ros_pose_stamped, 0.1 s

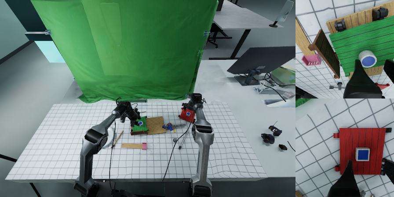R 521 -364 72, 16 -8 -98, -43 -90 0, 59. L 408 50 92, 2 -34 -94, 99 -14 8, 46. Camera -58 -43 899, 65 2 -76, 2 -100 -1
right_pose: {position: {x: 0.5214, y: -0.3645, z: 0.0720}, orientation: {x: 0.971, y: -0.221, z: 0.087, w: 0.019}}
right_gripper: {position: 0.0592}
left_pose: {position: {x: 0.4079, y: 0.0498, z: 0.0917}, orientation: {x: 0.748, y: 0.641, z: -0.103, w: 0.139}}
left_gripper: {position: 0.0464}

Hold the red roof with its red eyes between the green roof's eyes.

right_pose: {position: {x: 0.5213, y: -0.3644, z: 0.0720}, orientation: {x: 0.971, y: -0.222, z: 0.087, w: 0.019}}
right_gripper: {position: 0.0595}
left_pose: {position: {x: 0.4080, y: 0.0497, z: 0.0918}, orientation: {x: 0.748, y: 0.641, z: -0.103, w: 0.139}}
left_gripper: {position: 0.0469}
